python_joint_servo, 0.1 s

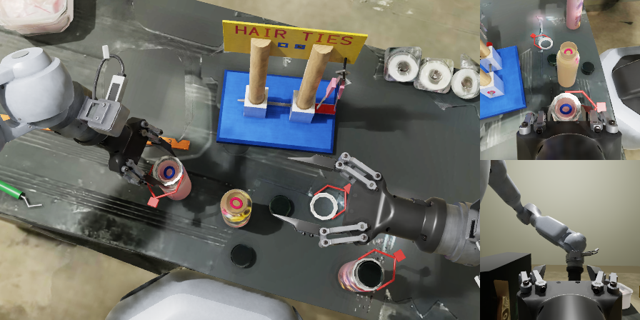R joints -51 31 -15 99 52 22 -62, 302 -46 418, 0 100 0, 100 0 0, 72. L joints 37 -34 28 -94 -4 11 53, 331 150 161, -7 -51 -85, -99 10 2, 51. Camera 165 -23 1134, 21 6 -98, 26 -97 0
right.servo_j([-0.884, 0.535, -0.255, 1.736, 0.900, 0.390, -1.080])
right.gripper.move(0.072)
left.servo_j([0.645, -0.597, 0.491, -1.641, -0.078, 0.199, 0.922])
left.gripper.move(0.051)

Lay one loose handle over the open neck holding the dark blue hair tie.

left.servo_j([0.612, -0.617, 0.523, -1.699, -0.006, 0.327, 0.936])
left.gripper.move(0.010)
